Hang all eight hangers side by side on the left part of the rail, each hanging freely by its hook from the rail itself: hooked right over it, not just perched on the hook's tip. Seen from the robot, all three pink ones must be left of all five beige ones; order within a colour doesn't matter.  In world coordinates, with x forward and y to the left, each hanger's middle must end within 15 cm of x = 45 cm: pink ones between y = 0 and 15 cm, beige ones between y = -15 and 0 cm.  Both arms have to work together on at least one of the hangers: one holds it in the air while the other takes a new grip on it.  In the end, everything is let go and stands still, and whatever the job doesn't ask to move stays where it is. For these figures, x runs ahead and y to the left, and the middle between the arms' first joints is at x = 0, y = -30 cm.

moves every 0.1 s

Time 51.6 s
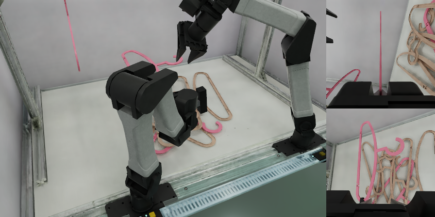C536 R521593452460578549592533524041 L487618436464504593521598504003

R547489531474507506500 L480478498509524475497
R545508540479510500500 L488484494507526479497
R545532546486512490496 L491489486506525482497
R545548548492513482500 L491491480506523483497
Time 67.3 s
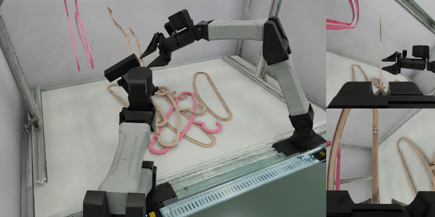C536 R484606473415550518552585509046 L488600427488496599587452508003

R553493547508512496500 L501494496499493508497
R552507559511516493500 L500492491499490513497
R546526560513517486500 L495496482502487520497
R541539557515518481500 L487498474506485525497
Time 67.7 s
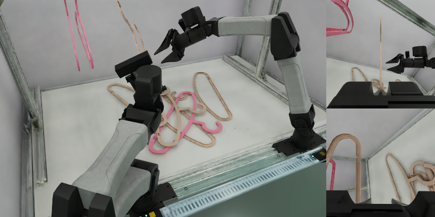C536 R496608487421553530558581509046 L493597425488494599591460509003

R526539534516513477500 L473495473510482529497
R515544514515508473500 L461493477512479531497
R499544483516500470494 L453485486510479529497
R483537457518492470494 L452479491507481527497
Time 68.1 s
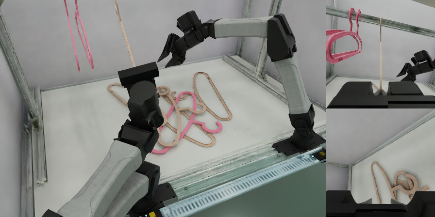C536 R500617493435562544573566515042 L484594417478477595597483519003

R476529444524486471494 L458480494504487520497
R474523445529484474500 L472483497502497515497
R474527459536488476494 L486486500500505510497
R473533472540493477500 L495492504498510506497
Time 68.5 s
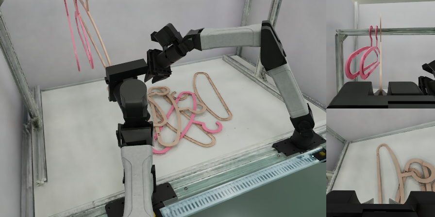C536 R487627466440566546579536550034 L464587413460468586591499541003

R470535483540498481500 L506499509497514502497
R466530488539500486500 L510505512496514500497
R474514499531503493500 L513509513496513499497
R481499508525505498500 L511509511497510498497
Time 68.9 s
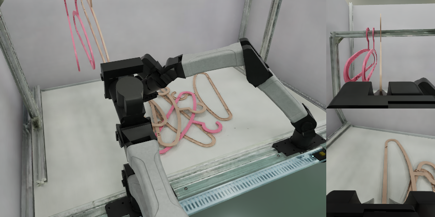C536 R477642454447560560576503565033 L464586414468468589594501534003

R490486516517507503500 L508507508497507498497
R494481522511507505500 L504507506498504498497
R497484520507507505500 L502507505498503498497
R497488517505506504500 L502506505498502498497
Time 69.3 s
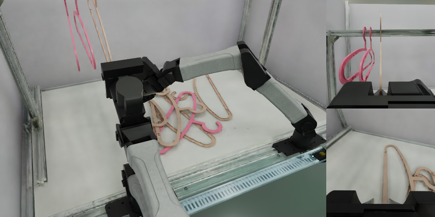C536 R475640455447554566577498564033 L465586415471469590595501531003

R498491515504505504500 L501506504
R499494514504505503500 L501505503
R500498513503504502500 L501503501
R501500510502503501500 L501502501
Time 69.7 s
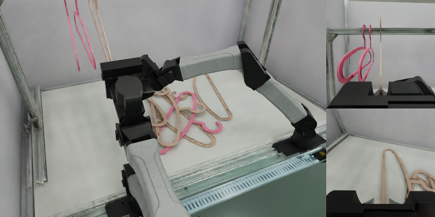C536 R475637458448550569579498561033 L465587415471470591595500531003

R500501507 L500502501
R500502502
R499502499
R499500497
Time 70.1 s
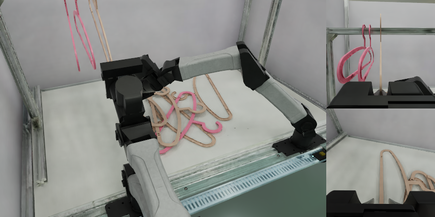C536 R475638460449550570580497560033 L465587415471470591595500530003

R499499497
R499499497
R499499497
R499499498
R499499498
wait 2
R500502499 L500502501
R500506500 L499502503
R500515500 L497503506
R501524500 L496503509
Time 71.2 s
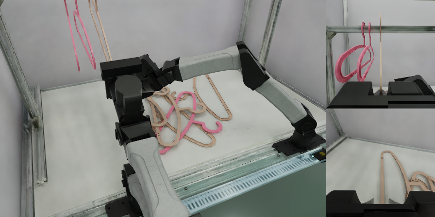C536 R474638460448548570580499560033 L465589417471473592595500530003

R503534500 L495501511502500501497
R505541500 L495497512504500502497
R501539503500500498507 L495495511505500502497
R498537506500500498507 L495496511504500502497
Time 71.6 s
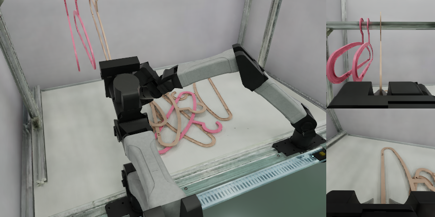C536 R474644460448548570580499560035 L464590421471473592595500530003

R496535509499500498507 L495496510504500502497
R496535513 L495496510504500502497
R496528514 L494496511503499501497
R495519512 L494496511503499501497
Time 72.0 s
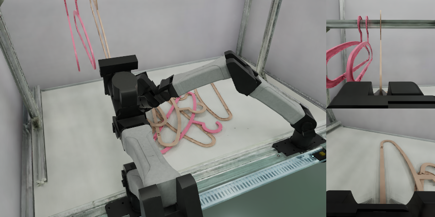C536 R473657463451550571581496559041 L462591425472473592596500529003

R494508508 L494495512503499501497
R500500500500500500500 L500500500500500500497
R500500500 L500500500
hold
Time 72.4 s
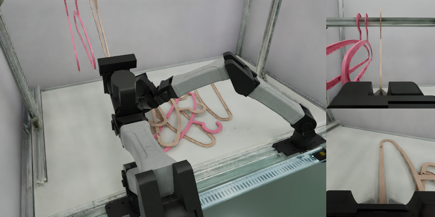C536 R473658463450550571581496559041 L461592427472473592596500529003

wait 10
L500500500
hold
hold
hold
hold
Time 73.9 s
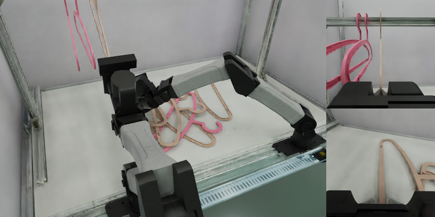C536 R473658463451550571581496559041 L461592427472473592596500529003

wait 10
L499500499
L499499498
L500499498
L499498497
L498498498
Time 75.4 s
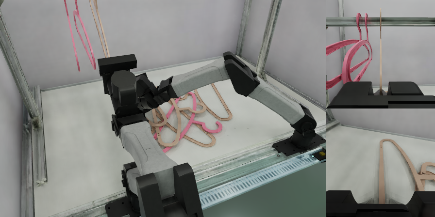C536 R473658463451550571581496559041 L461592427472474592596500529003

L498498499
L498497502
L498495505
L496495510
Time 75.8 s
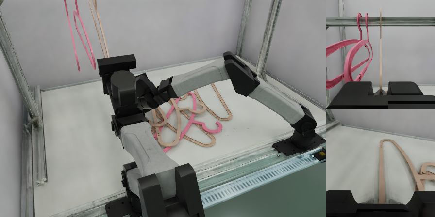C536 R473658463451550571581496559041 L461592427472474592596501530003

L494495515
L494492516
L495488515504500502497
L496484510506500502497
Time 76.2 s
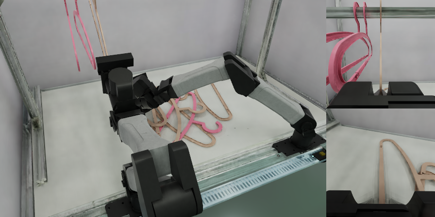C536 R473658463451550571581496559041 L459595432471479593596500529003

L497482507507499502497
L498481503507499503497
L499480501507499503497
L499480500507499503497
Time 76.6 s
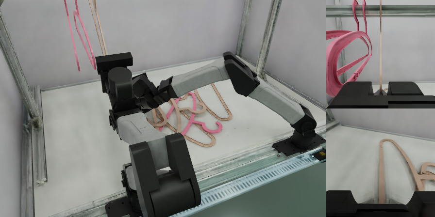C536 R473658463451550571581496559041 L459596433471479593596500529003

L499480500507499503497
L500480500507499502497
L500480500507500502497
L500481499506500502497
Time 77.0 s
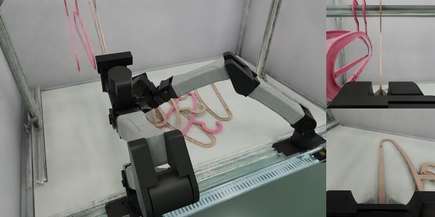C536 R473658463451550571581496559041 L458595434471479593596500530003

L500485499505500502497
L500489498504500502497
L500492499503500501497
L500493499
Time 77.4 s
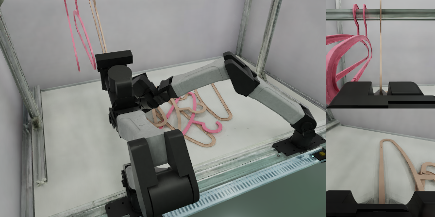C536 R473658463451550571581496559041 L458593434471476593596500530003

L500493499
L500495499
L500496499
L500497500
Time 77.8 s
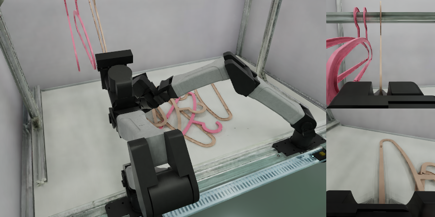C536 R473658463451550571581496559041 L458592434471474592596500530003

hold
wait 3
L501499499499500500497
L501498498498500499497
R500500500500500500460 L502496495495500498497
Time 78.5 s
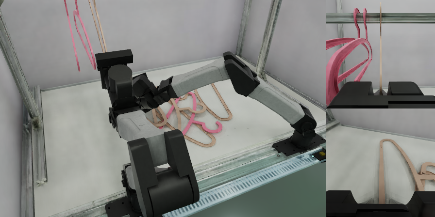C536 R473658463451550571581496559034 L459592434471475592596500530003

R500500500500500500460 L503493492493500497497
R500500500500500500472 L505490488490500497497
R500500500500500500488 L505488486489500496497
R500499500500500500488 L506486484488500496497
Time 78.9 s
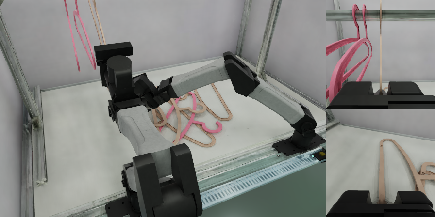C536 R473658463451550571581496559012 L460590431471484594596500530003

R500499500500500500488 L506484483488500496497
R500497500 L507482481489500496497
R500495500 L507481480490500497497
R500487500 L507480480491500497497
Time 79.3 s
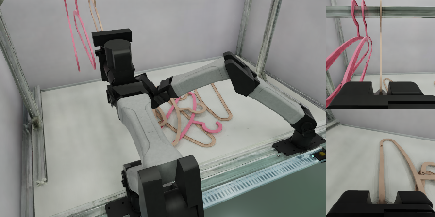C536 R473658463451550571581495559012 L462586426470498595595499530003

R500478500 L507480480491500497497
R499468500 L507482481491500498497
R498458500 L506484482491500498497
R502454502501502503490 L505488485491500498497
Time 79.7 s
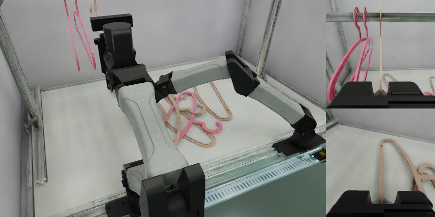C536 R474653463453552571581493559012 L465578418470508595595498530003

R507453504501503502490 L504494488491500497497
R523452508502508500490 L502502492491500497497
R536445514504514499490 L501507495492500498497
R545436518506518500490 L500510498493500499514
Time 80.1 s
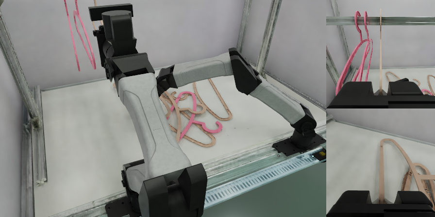C536 R480648464460555573583487555012 L466574415470511595595498530003

R551434521507520500490 L499512499494500499511
R545446518506517500490 L499513499494500499514
R538462514505514500490 L499517499493500498500
R526478509503510499490 L502522494492500498500
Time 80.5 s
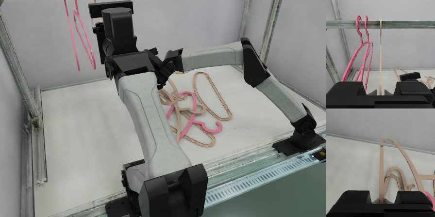C536 R490634469471552581589484542012 L466572415470509595595498530016

R518488504502506500490 L504523488491500498500
R511489502502504501490 L510525482487503500500
R507487502502503503490 L515526477484506503500
R505484502502503503490 L522528481476511509500
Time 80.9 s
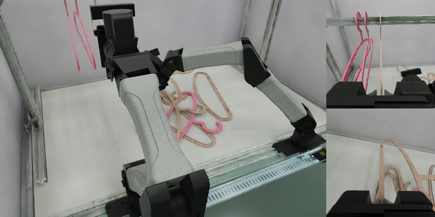C536 R492635469475553581590482540012 L467573411472514595596501528016

R505484502502503504490 L527529486470515513500
R504485502502502503490 L528539494465516518500
R502486501502502503490 L519551498461511523500
R500489501501501503490 L513565501463504528505
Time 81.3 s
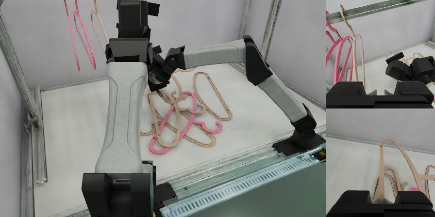C536 R494632469476551583591483538012 L480578412491533594598520503017

R499495500 L509567501469499532505
L508566501481494537511
R498501500 L507567503489491540508
R498501500 L511561506498490543513
